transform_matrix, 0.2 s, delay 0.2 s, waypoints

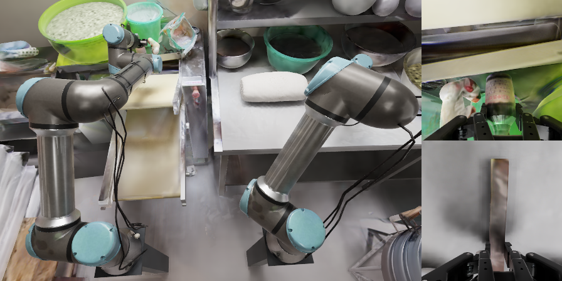R 641 -637 32, 20 5 -98, -21 98 0, 25. L 950 292 193, 73 -7 -68, 9 100 0, 44. Camera -115 -24 943, 52 -2 -85, -6 -100 -1
right matrix: -0.957 -0.207 0.204 0.641 -0.201 0.978 0.046 -0.637 -0.209 0.003 -0.978 0.032; gripper: 0.025
left matrix: -0.674 0.091 0.733 0.950 0.061 0.996 -0.067 0.292 -0.736 0.000 -0.677 0.193; gripper: 0.044

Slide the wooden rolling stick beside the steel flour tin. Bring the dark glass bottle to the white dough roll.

right matrix: -0.957 -0.208 0.200 0.557 -0.203 0.978 0.048 -0.692 -0.206 0.005 -0.979 0.042; gripper: 0.000
left matrix: -0.652 0.256 0.713 0.907 0.173 0.967 -0.189 0.235 -0.738 0.000 -0.675 0.263; gripper: 0.004
